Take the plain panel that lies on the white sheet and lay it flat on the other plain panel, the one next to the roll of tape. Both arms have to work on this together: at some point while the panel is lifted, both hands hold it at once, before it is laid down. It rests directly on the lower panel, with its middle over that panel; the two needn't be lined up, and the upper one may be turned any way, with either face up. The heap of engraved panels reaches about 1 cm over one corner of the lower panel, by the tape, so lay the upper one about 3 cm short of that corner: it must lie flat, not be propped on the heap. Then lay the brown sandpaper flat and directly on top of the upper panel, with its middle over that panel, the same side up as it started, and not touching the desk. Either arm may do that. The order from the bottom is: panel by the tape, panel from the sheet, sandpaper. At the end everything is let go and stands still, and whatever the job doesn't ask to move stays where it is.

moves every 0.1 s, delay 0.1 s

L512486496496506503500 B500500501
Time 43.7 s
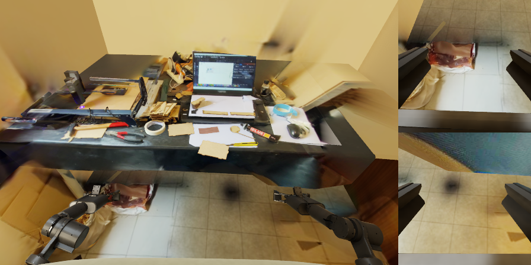C541 R598698373496568573600503502079e605642239 L395701371498568573600502501079e391641238 E500541

R498502498 L523471493493513506500
R498502498 L526466493492514506500
L526467493492514506500
L525467494492514506500
R499502499 L525466494492514506500
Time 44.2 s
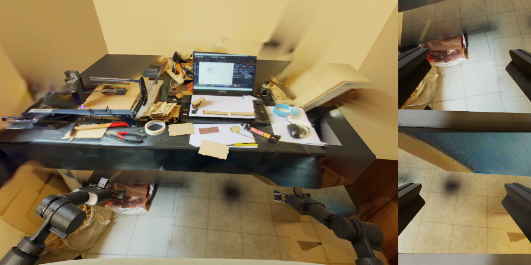C541 R598698373496568573600503502079e605642239 L408687366507578562597510477078e384639248 E500541

L526465494493514506500
L526466493493514506500
L526466494492514506500
L527465494492514506500
L527464494493514506500
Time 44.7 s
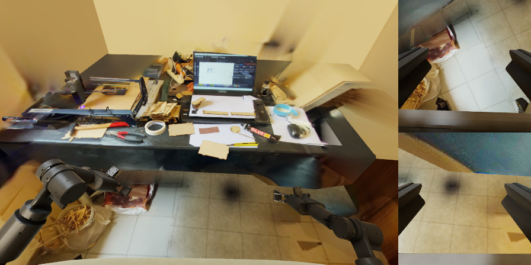C541 R598698373496568573600503502079e605642239 L424668360512589544584514448078e385631273 E500541

L526465494493514506500
L527466494492515506500
L527466493492515506500
L527464494493514506500
L528464494493514506500e532465534
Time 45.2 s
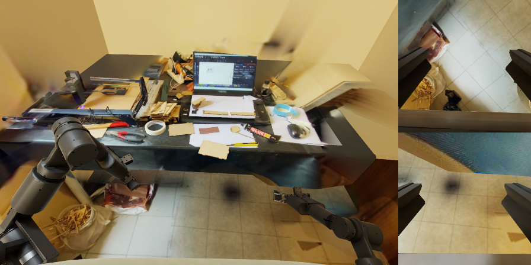C541 R598698373496568573600503502079e605642239 L439650355511596526566513426078e396616295 E500541

L528465493492514506500e532463531
L528465493492514505500
L527465493492515505500
L528465493492515506500
L527465492492514506500e520447521
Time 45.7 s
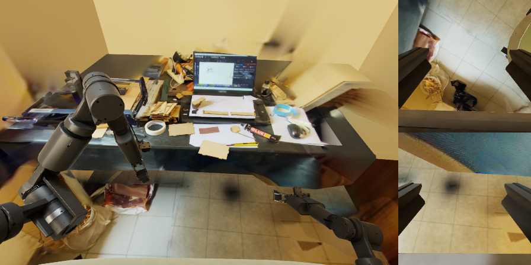C541 R598698373496568573600503502079e605642239 L452635351505599509545506411078e410598309 E500541

L527464492493514505500e518443518
L515478497496508503500
L504493501
hold
hold
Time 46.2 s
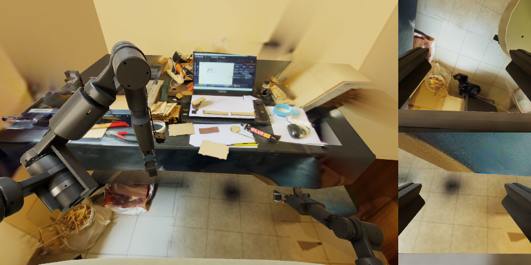C541 R598698373496568573600503502079e605642239 L462624348500600500530500405078e418580315 E500541

hold
R495501498500499501500e499500499
R480504493499498505500e497500496
R461507485497497510500e495500492
R443508477496495515500e493500488
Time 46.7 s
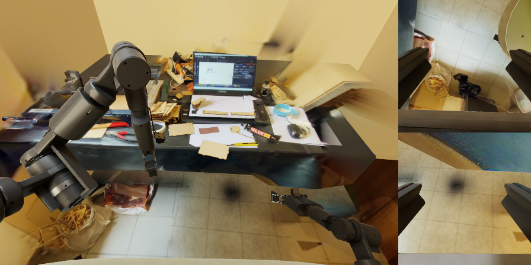C541 R589700370489569572599511505079e604642236 L462624348500600500530500404078e418580315 E500541

R428506470495493519500e491500484
R417501463494493522500e490499482
R410494457494493525500e489498479
R408484452493492528500e488498477
R408473449493493530500e486497476
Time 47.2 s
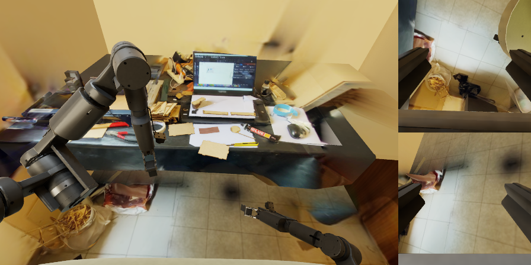C541 R544698349450562560583554514079e598641227 L462624348500600500530500404078e418580315 E500541

R412463449493494531500e486495475
R420454450492495531500e487495477
R432447454492496530500e487494478
R443443459493496530500e487493479
R454442465493497528500e488493481
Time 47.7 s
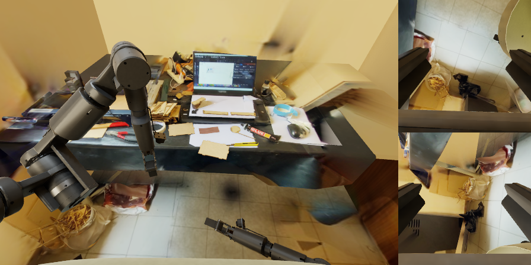C541 R506676325419534548544589511079e592639215 L462624348500600500530500404078e418580315 E500541

R466445472493499525500e490493482
R476451478495500521500e491493484
R484459484496500517500e493494488
R490470489496500513500e495496492
R495483494498500507500e497498496
